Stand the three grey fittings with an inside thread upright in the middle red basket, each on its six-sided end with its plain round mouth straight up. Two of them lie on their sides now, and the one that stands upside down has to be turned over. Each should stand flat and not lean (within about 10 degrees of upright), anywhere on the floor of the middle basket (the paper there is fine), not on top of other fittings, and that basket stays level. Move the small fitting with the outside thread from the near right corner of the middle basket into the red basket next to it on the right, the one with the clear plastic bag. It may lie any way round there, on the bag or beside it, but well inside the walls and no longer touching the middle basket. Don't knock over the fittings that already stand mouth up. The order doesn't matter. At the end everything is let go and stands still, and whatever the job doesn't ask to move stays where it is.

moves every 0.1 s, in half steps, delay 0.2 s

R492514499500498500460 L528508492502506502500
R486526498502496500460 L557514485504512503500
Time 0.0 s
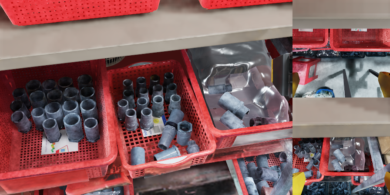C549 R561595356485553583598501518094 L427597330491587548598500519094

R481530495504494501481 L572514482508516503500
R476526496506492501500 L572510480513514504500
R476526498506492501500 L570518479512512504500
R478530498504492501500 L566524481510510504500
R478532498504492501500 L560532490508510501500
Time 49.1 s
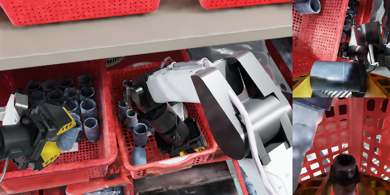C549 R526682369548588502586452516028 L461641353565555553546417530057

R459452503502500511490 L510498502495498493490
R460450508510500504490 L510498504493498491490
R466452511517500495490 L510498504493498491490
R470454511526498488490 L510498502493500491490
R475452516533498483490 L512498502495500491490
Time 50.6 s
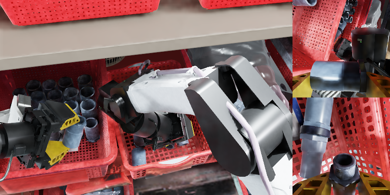C549 R518667377551574545585449488028 L465640354569552551534415540057

R520398548549498522490 L522494512484498477490
R530400550545498524490 L522490512484498477490
R548414553537500522490 L524490512484500477490
R554426552529500521490 L522488514486500477490
R545444544521498518490 L520486515489500480490
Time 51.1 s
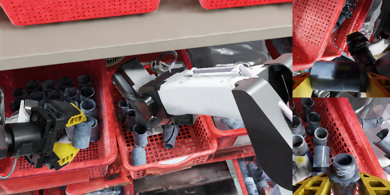C549 R521654387537566566593473475028 L469640354573549548524416549057

R546456542515498519490 L518486515489500482490
R547462544514496523490 L518486515489500482490
R551462549516496525490 L518486515489500482490
R535464534511496518490 L514488514492500485490
R531472532509496520490 L514488512490500484490
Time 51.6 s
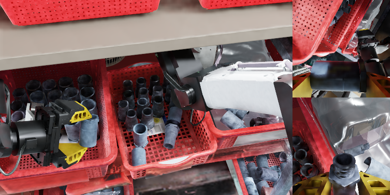C549 R534649398529562573595491469028 L471639355576545546516418555057

R537476536510496524490 L514490512488502484490
R547478544512498528490 L516490513487502482490
R535478532509498522490 L514490512490502486490
R528492529504496523490 L514486512492502487490
R529510531500496526490 L514486514490502484490
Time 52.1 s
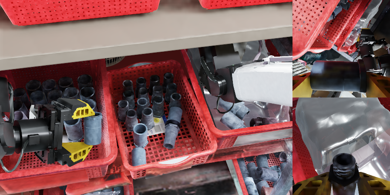C549 R548649405524563574594505466028 L473638355579542544509421560057

R535522536497498530490 L515484517491502482490
R528522529496500524490 L514488514492502487490
R508528526496498524490 L512488512492502487490
R496522526498498524490 L512488512492502487490
R494524525498500524490 L512488512492502487490
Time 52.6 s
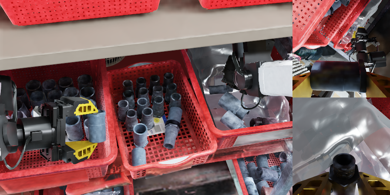C549 R557655408516569570592516464028 L475637356581540543504423564057

R496520524498502522490 L510490512492502488490
R498508526501502518490 L508492512493502491490
R494500525502502514490 L508492512495502491490
R492496525504502513490 L508492512497504493490
R490496523504502511490 L508494512497504493490
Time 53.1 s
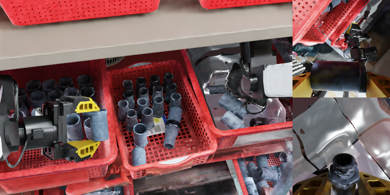C549 R558663407508575566590523463028 L476636356582538543500425567057

R490496523503502509490 L506494511497504493490
R490498521503502509490 L506494511495504493490
R493500519503502509490 L506492511497504493490
R492496521503502507490 L507492509497504493490
R490492521505502507490 L505496505
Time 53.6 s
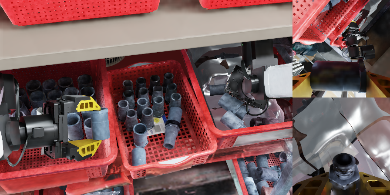C549 R558666407506576564588526461028 L477636357583536541499426568057

R490488521505500505490 L504498503
R490488521505500505490
R490488521
R490488521
R493486519
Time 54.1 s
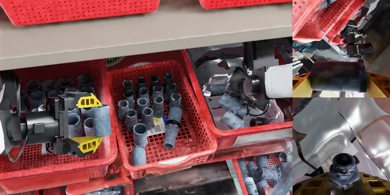C549 R558667408505577564588527461028 L477635358585535540498427568057

R493488515
R496490510
R499494506
R499496504
R499496504
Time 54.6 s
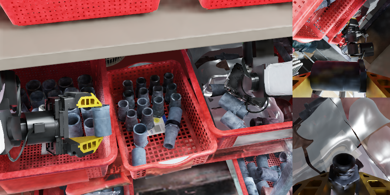C549 R558666409504576565587529461028 L477635358585535540498427568057

hold
hold
hold
hold
R500500500500500498514
R500500500500500500513
